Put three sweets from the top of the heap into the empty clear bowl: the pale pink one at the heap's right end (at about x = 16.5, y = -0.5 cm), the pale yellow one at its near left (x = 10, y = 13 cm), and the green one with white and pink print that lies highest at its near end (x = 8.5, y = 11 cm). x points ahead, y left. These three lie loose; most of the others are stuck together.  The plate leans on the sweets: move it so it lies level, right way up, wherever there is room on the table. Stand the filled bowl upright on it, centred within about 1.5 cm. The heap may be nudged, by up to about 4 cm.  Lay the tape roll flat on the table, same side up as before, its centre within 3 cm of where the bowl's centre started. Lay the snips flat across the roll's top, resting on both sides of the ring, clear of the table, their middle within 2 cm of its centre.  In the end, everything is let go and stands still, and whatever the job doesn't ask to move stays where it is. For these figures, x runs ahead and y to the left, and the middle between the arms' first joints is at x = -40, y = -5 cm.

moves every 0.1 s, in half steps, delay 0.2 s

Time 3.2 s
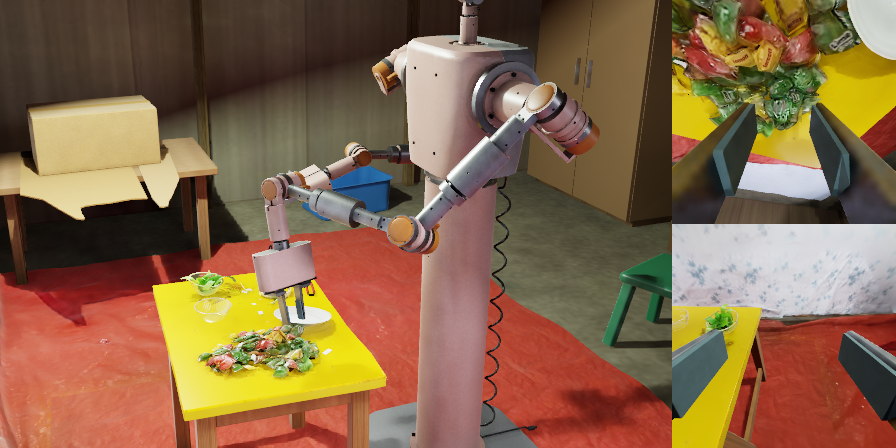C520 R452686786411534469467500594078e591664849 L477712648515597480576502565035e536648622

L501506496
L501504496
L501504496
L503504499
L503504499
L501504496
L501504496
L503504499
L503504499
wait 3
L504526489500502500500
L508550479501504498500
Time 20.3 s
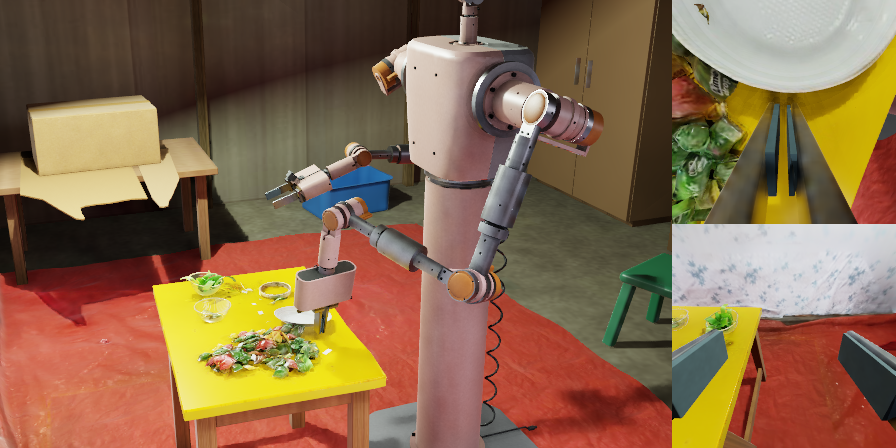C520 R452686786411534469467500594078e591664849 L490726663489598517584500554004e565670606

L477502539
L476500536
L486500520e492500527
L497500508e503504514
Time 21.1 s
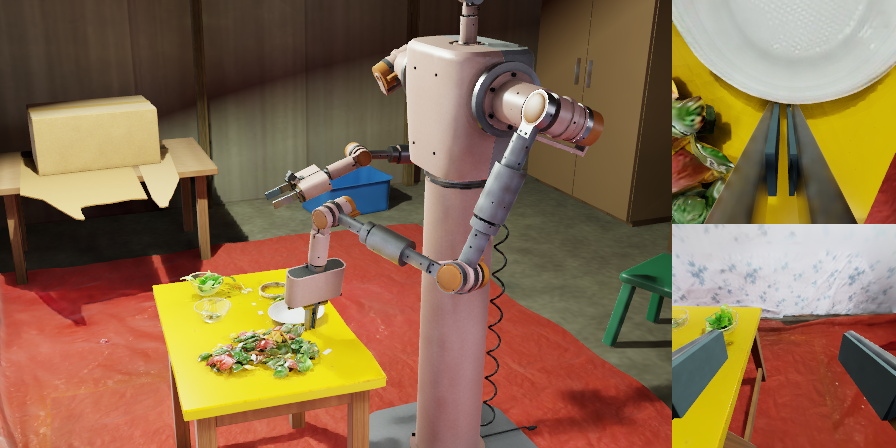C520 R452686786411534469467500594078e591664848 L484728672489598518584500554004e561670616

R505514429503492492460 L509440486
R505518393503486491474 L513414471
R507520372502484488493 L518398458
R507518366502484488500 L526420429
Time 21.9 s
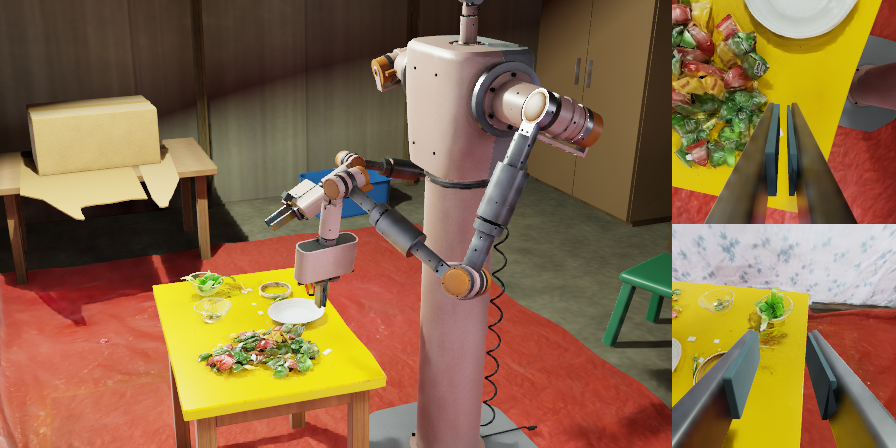C520 R454693750423547458452501588032e579677826 L492705654489598517584500554004e563668603

R508520364502484488500 L539476384
R507520366502482488500 L538476386
R507520366505482487500 L538474386
R507520366505484487500e412510438 L533478404
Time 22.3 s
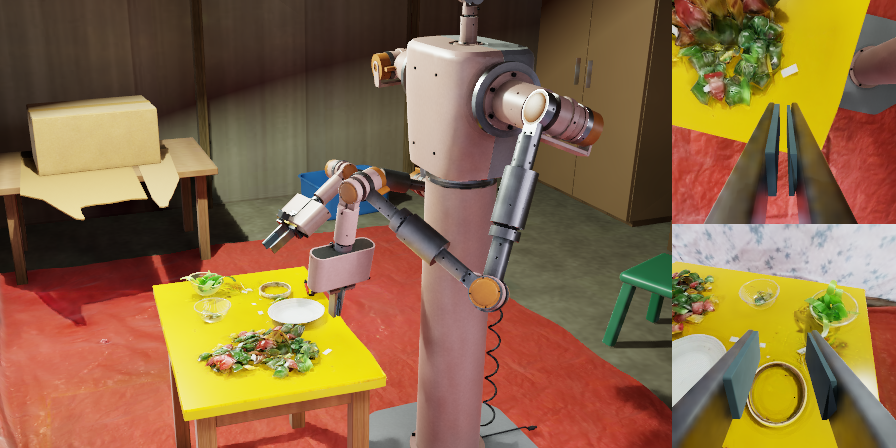C520 R456699722433555451442503582032e569682807 L500699631489598518584500554004e573666587

R506518364502484488500e402508449 L527484421
R504520367505482491500 L515492459
R506520368506482489500 L505498487
R507522366506480485500e399482433
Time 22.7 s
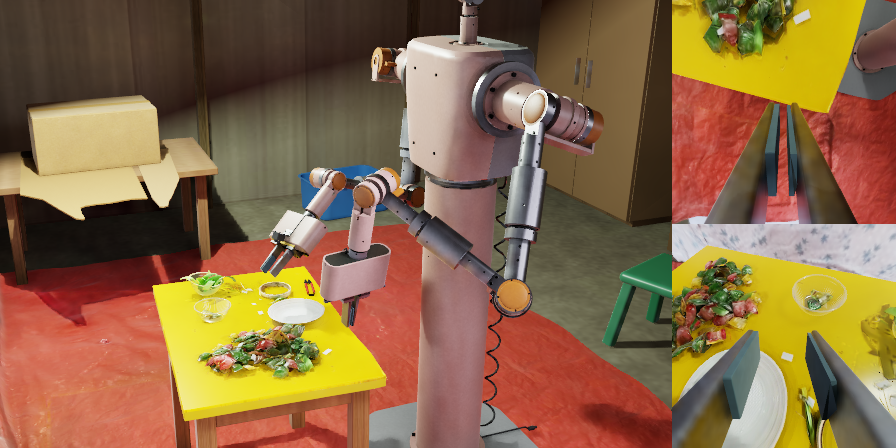C520 R458704695445563445433506574032e552683792 L506695613489598517584500554004e582663576

R507522366506480483500e382474437
R489538402505486493500
R477552434
R479552469e449490498
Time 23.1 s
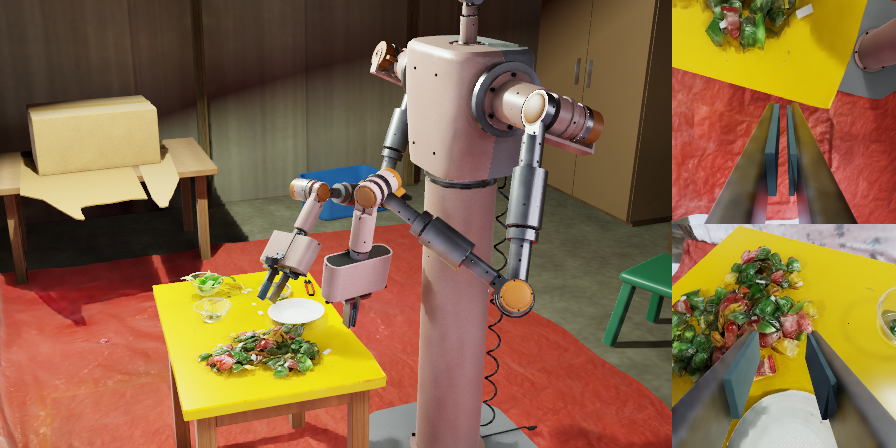C520 R458709668459570441425511565032e534680779 L507695612489598517584500555004e582662575

R486538491e449498517
R489518500
R496508500
R501500498
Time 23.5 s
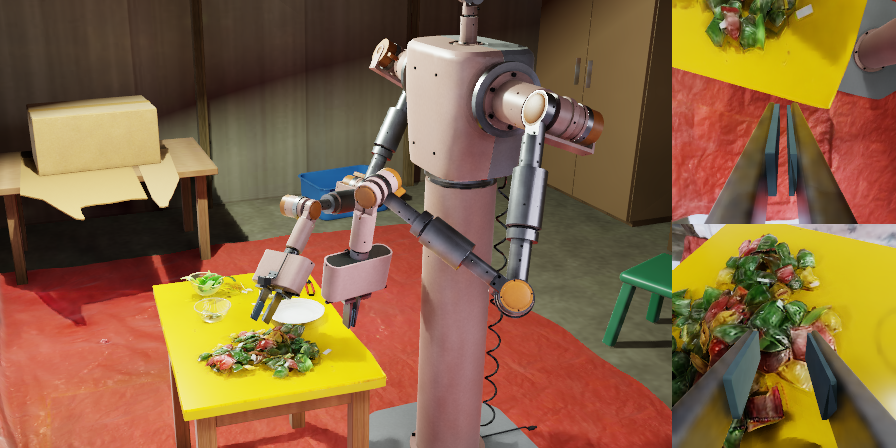C520 R455718662460570441425511565032e525678777 L507695612489598517584500555004e582662575

hold
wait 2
R489518500
R478534502
R482532504
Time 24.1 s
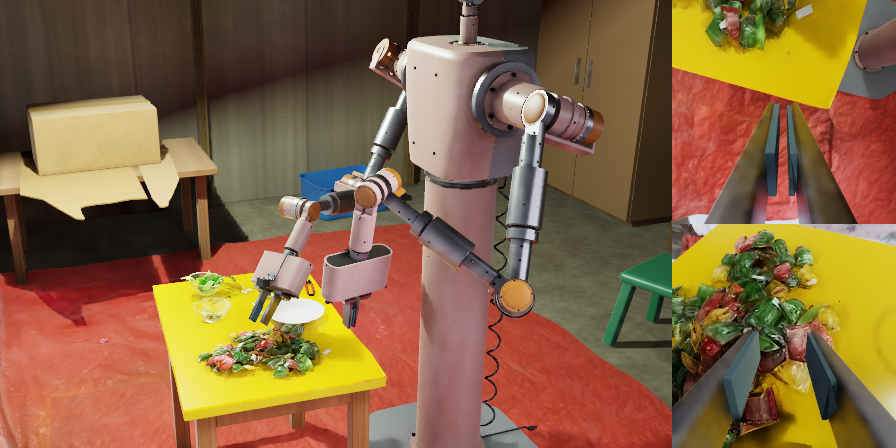C520 R454719662460570441424511565032e524677778 L507695612489598517584500555004e582662575

R487522501e464496512
R490516498e459494513
R487514500
R494508500502500501495
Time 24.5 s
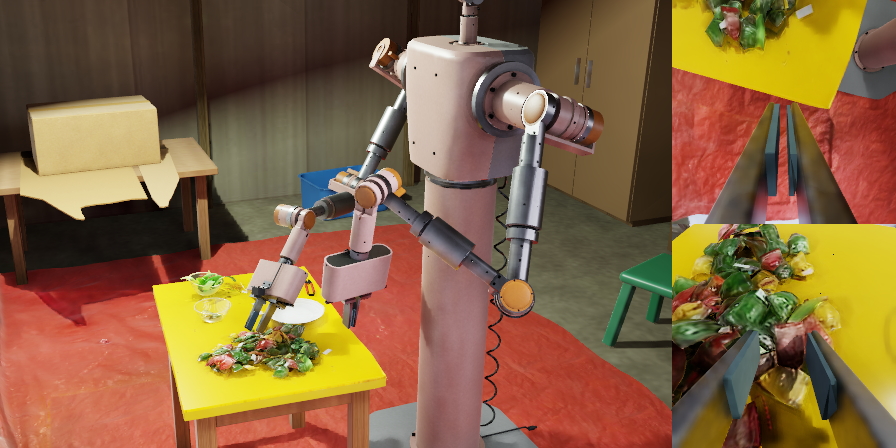C520 R451725662460570441425512565032e520677779 L507695612489598517584500555004e582662575

R498502499502502501495
R498502499500500500495e480496508
R497502501500500500495e479498509
R497502503502500501495
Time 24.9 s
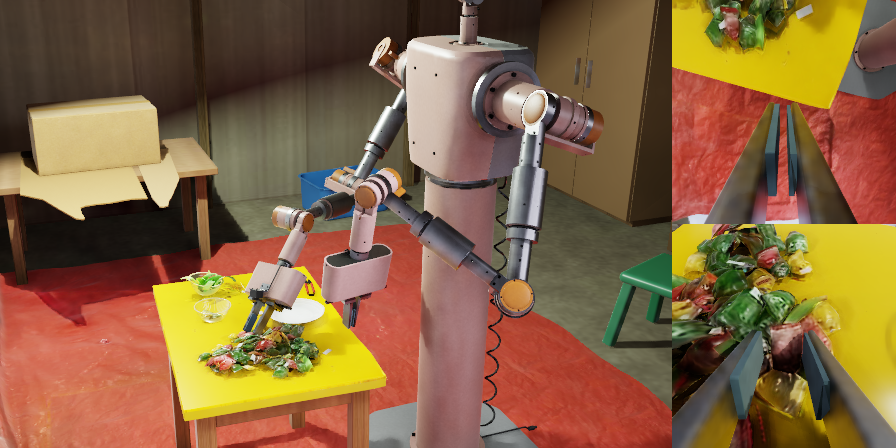C520 R451726661460570441425511565026e517676779 L507695612489598517584500555004e582662575

R499500502500500500495
R500502500500500500495
R500502500500500500495
R500500500500500500495
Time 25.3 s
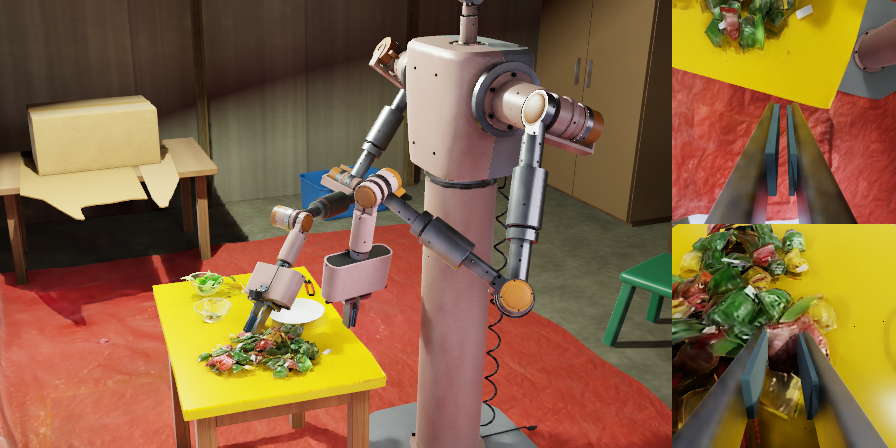C520 R450726662460570442425511565020e515676780 L507695612489598517584500555004e582662575

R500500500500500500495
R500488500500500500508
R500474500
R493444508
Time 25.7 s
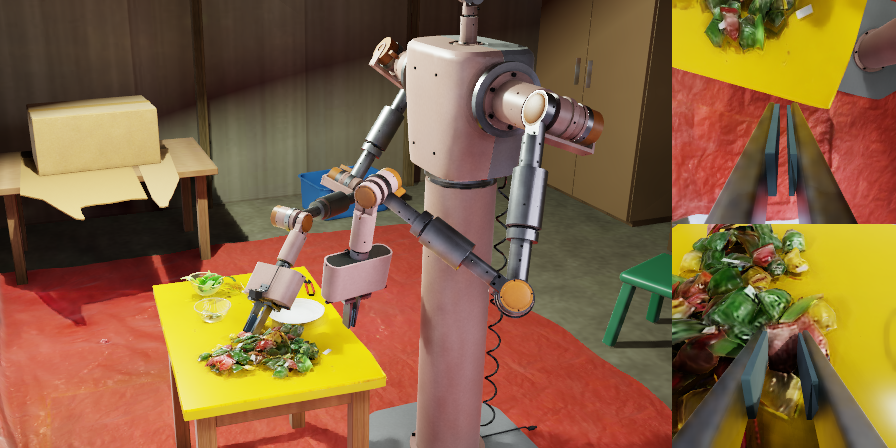C520 R450726662460571442425511565020e515676780 L507695612489598517584500555004e582662575

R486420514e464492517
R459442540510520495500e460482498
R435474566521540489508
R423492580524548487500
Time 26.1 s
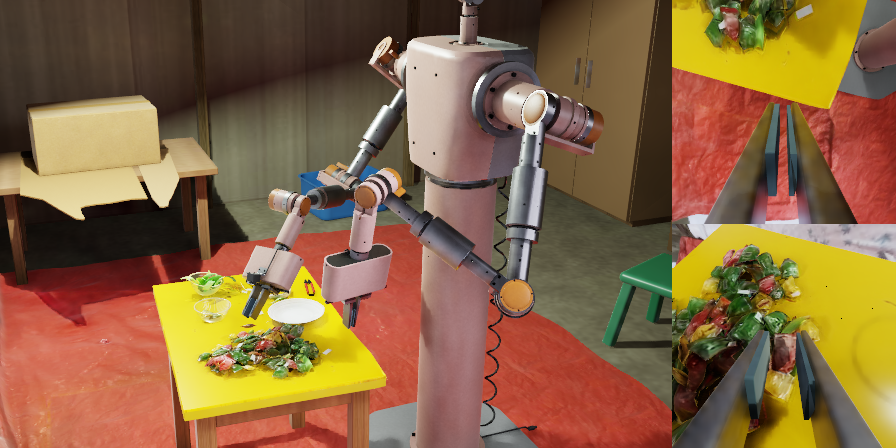C520 R448715665459572444427511568017e511674781 L507695612489598517584500555004e582662575

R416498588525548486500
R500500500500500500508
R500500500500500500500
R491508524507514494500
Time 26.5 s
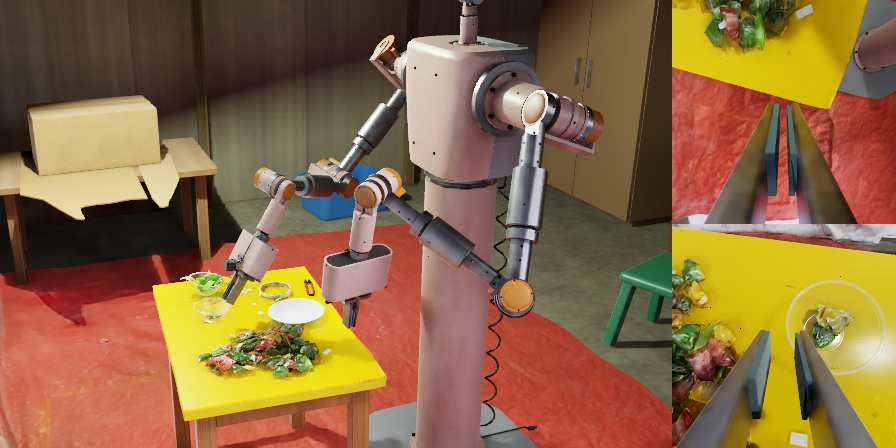C520 R435713679453582468450505586015e505669775 L507695612489598517584500555004e582662575

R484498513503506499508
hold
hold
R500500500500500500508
